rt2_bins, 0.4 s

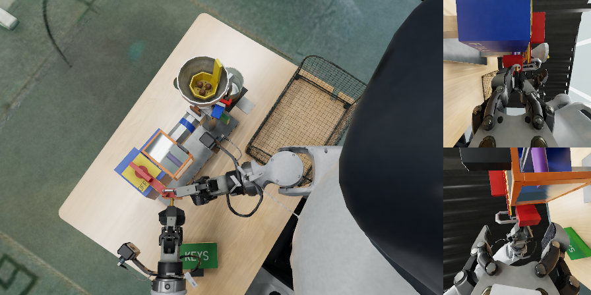R 330 97 257, 71 67 -21, -15 -14 -98, 109. L 332 144 240, 54 -84 -2, 0 -3 100, 7. Camera 220 101 1107, 11 -17 -98, -84 -54 0

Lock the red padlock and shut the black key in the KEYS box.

0 134 134 126 128 128 128 25 128 128 128 128 128 128 255
